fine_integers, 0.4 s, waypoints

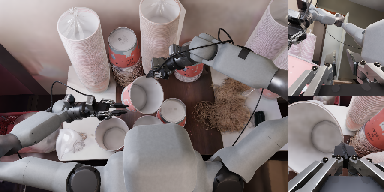R 435 4 349, 7 62 -78, 100 1 10, 4. L 277 99 389, -14 -94 31, -95 22 23, 22. Camera -45 26 1333, 37 0 -93, -4 -100 -1
43493,421,34931,-18165,-19039,-7361,372,27662,9932,38941,9797,-8880,10145,2160

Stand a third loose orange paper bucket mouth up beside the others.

45678,2751,26412,-22894,-15420,-4861,0,27662,9933,38941,9788,-8883,10140,2232
